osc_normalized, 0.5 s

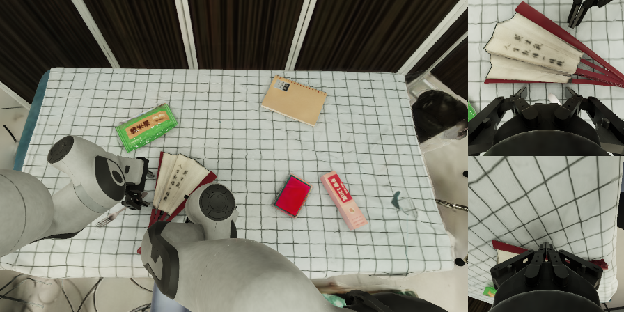R 417 95 30, 12 27 -96, -91 42 1, 1. L 479 250 13, -1 -29 -96, -100 1 1, 85. Camera 278 -23 834, 37 1 -93, 4 -100 1

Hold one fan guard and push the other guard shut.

[0.004, -0.002, 0.003, 0.000, 0.000, 0.000, 1.00, 0.007, 0.006, -0.005, 0.000, 0.000, 0.000, -1.00]
